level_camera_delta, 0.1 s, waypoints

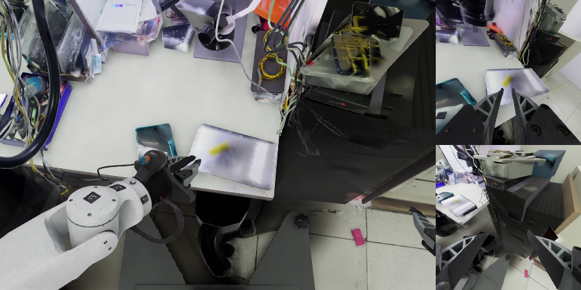R 407 660 135, -30 58 75, 93 2 36, 82. L -51 713 238, 58 56 60, 80 -26 -54, 21. Camera 800, 0 93 36, 100 0 0

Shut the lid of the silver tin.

L454487489499501500532
